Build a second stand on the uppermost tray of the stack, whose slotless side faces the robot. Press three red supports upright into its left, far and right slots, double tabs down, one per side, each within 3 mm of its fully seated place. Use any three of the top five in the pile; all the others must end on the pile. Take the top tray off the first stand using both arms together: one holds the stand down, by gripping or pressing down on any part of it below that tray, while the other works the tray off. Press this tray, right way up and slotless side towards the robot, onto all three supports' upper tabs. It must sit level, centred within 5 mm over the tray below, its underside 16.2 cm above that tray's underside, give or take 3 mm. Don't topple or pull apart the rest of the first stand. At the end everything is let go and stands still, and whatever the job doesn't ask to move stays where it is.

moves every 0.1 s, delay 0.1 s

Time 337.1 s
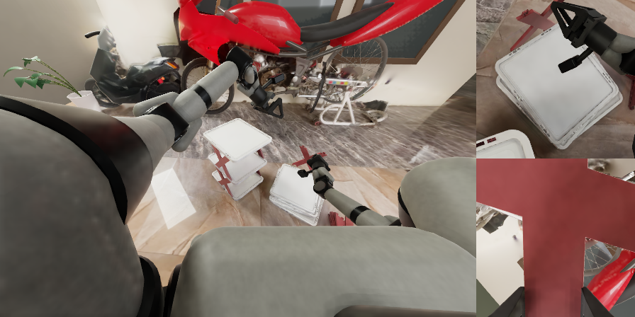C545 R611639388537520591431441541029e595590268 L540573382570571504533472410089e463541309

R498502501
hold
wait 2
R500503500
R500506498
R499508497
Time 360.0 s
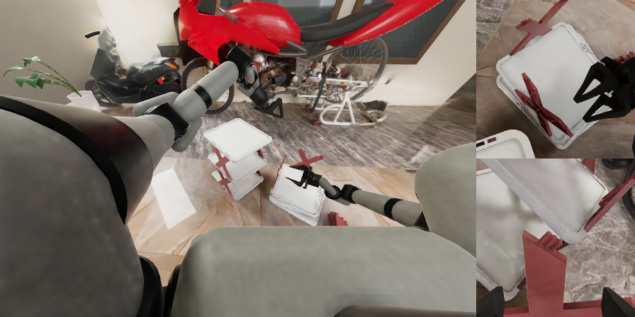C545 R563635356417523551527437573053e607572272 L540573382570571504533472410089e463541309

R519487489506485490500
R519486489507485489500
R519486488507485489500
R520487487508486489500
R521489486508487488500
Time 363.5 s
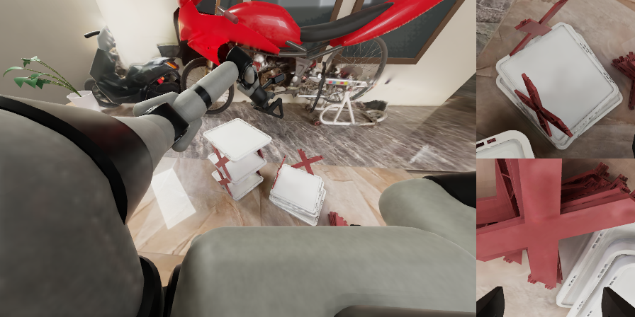C545 R610649286508594533406496534053e619519253 L540573382570571504533472410089e463541309

R499505495500502497500e502506491
R500503500501502497500
R501500505
R500500502
hold
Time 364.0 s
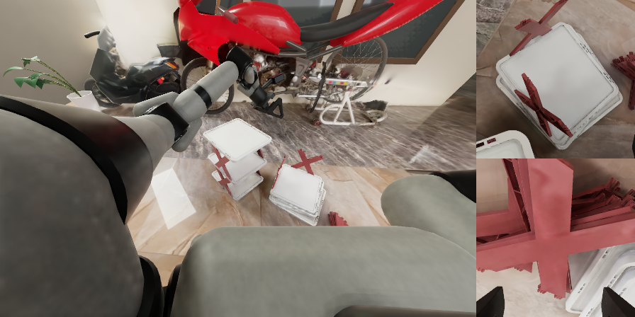C545 R609651284512594532406500535053e620522251 L540573382570571504533472410089e463541309

R500500502
R500500502
R499500502
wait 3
R499513499
R499527495
R498536491
R496536490499499500500
R497531495
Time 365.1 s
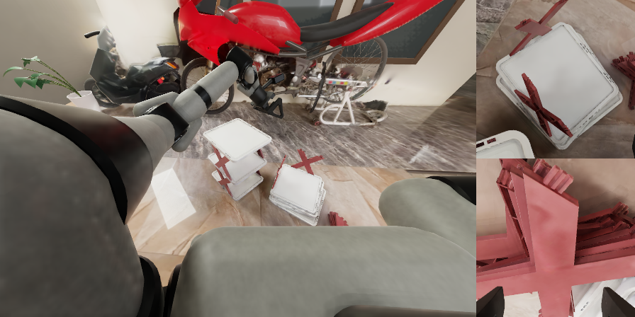C545 R609663281512594532406500535053e622531250 L540573382570571504533472410089e463541309

R498527498
R499519500
R499513498
R499507498
R500503499
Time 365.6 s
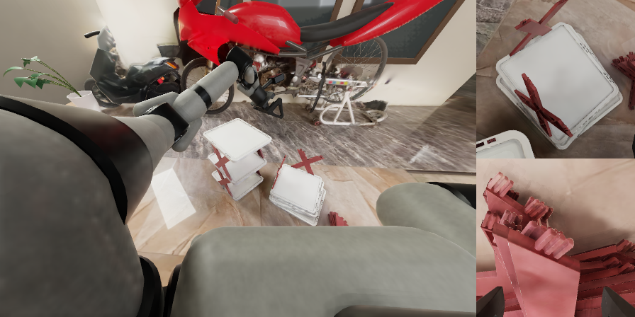C545 R609670281512594532406500535053e623540249 L540573382570571504533472410089e463541309

R500502500500500500460
R501502500500500500460
R501502500500500500461
R501502500500500500472
R500502500500500500472
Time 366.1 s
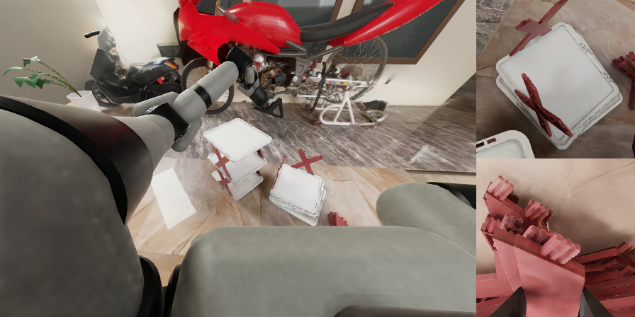C545 R609670281512594532406500535029e623540249 L540573382570571504533472410089e463541309

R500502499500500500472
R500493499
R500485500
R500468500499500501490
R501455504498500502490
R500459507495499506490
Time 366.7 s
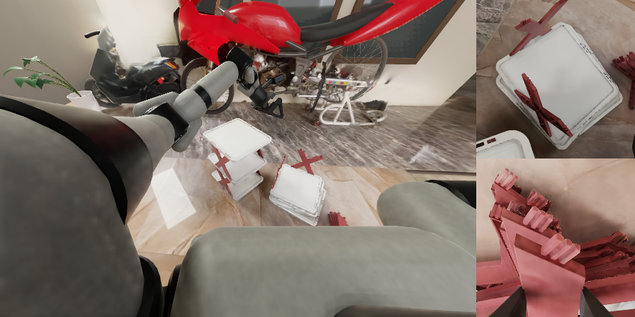C545 R608660280511595530407499536017e622532250 L540573382570571504533472410089e463541309

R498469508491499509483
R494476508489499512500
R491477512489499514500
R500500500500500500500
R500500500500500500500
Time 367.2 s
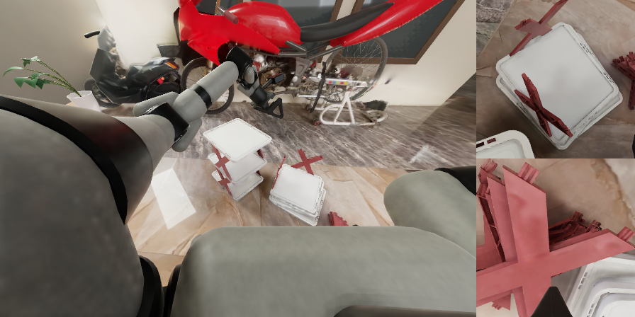C545 R607649286498598520406491534000e619518252 L540573382570571504533472410089e463541309

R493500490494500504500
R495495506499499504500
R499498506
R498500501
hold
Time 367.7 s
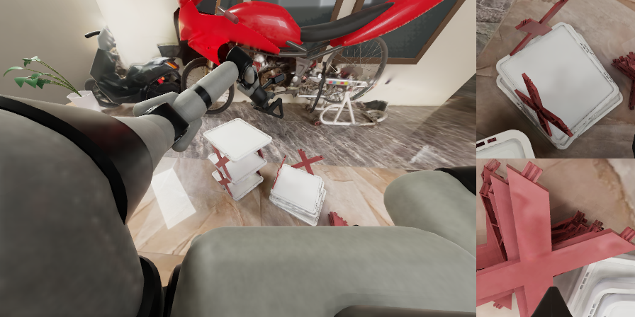C545 R605650282494599514407490535000e619519252 L540573382570571504533472410089e463541309

hold
R499507500503500498540
R500514500506500496540
R500520496506500494540
R500522493505500494525
R502521495506500494512
R502521496506500494500
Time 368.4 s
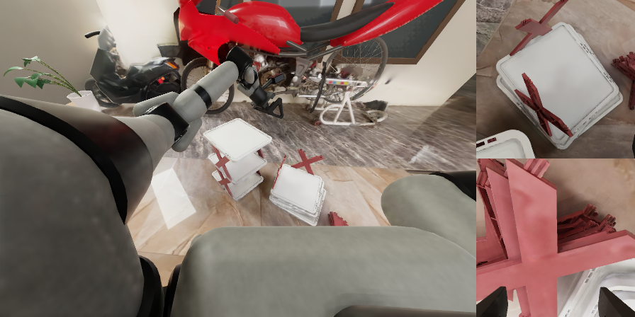C545 R606657283504596527406494533053e621526251 L540573382570571504533472410089e463541309

R501521495506500494500
R500520495506500495500
R500514494503500497500
R499512496
R501511499
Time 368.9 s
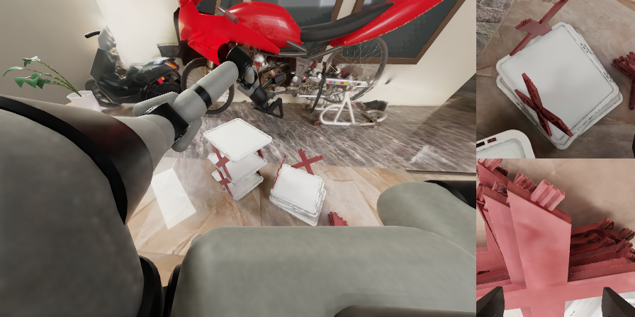C545 R606664282510593534405498532053e622535250 L540573382570571504533472410089e463541309

R501511499
R500510500
R500509500
R500507500
R501508499
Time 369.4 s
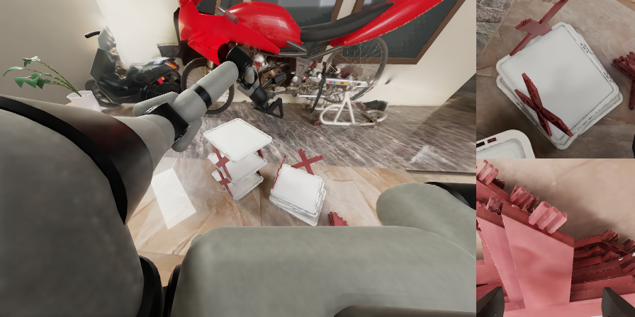C545 R606668282510593535406498533053e623539249 L540573382570571504533472410089e463541309

R501509499
R500507498
R499504498
R500502499499500500460
R501502499499500500460
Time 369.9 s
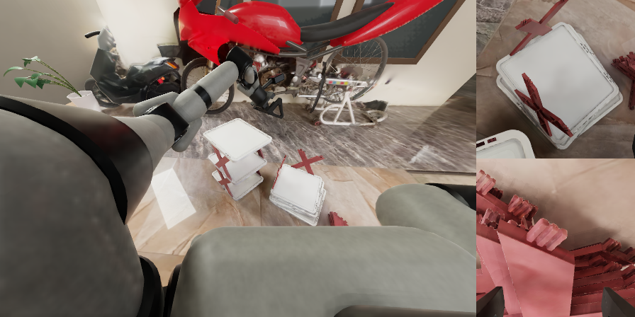C545 R606670282510593534405498533040e623541249 L540573382570571504533472410089e463541309

R501501500500500500461
R501501501500500500472
R501501500500500499472
R502501500500500499472
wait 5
R501501500500500500516
R500501500500500500516
